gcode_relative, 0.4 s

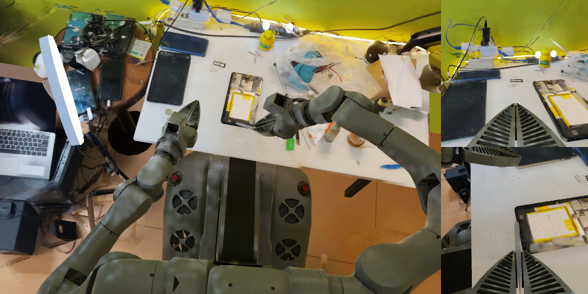R 503 -38 48, 15 51 -85, 96 -28 0, 8. L 557 161 68, 90 -24 -37, -26 -97 0, 0. Camera -24 49 1215, 36 2 -93, 8 -100 1

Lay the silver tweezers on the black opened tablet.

T1 G91 G1 X64.2 Y28.2 Z0.5 A0.0 B0.0 C0.0 S0.0
